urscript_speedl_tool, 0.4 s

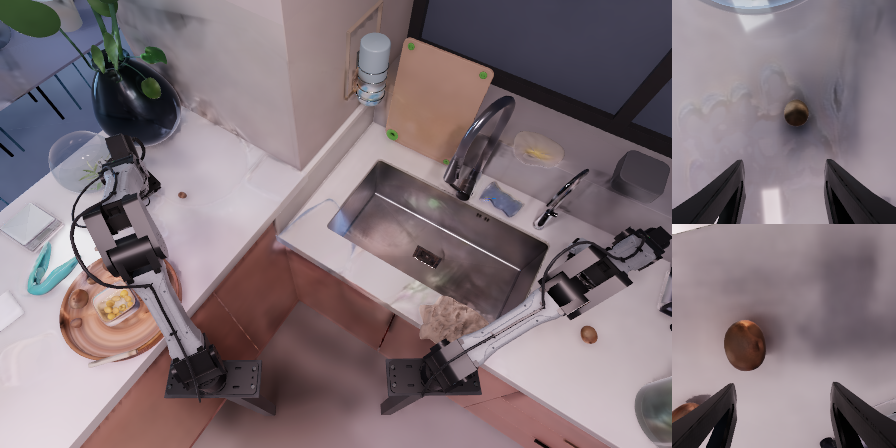R 716 1009 405, 17 98 12, 72 -21 66, 62. L -540 906 600, -39 87 29, 63 2 78, 51. Camera 968, 1 87 49, 100 -1 0

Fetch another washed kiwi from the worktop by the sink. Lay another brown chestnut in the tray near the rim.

speedl(in_tool([0.002, 0.004, -0.002, -0.03, 0.00, 0.00]), a=5) # right
rq_move(93) # right
speedl(in_tool([0.001, 0.001, 0.000, 0.00, 0.00, -0.01]), a=5) # left
rq_move(123) # left
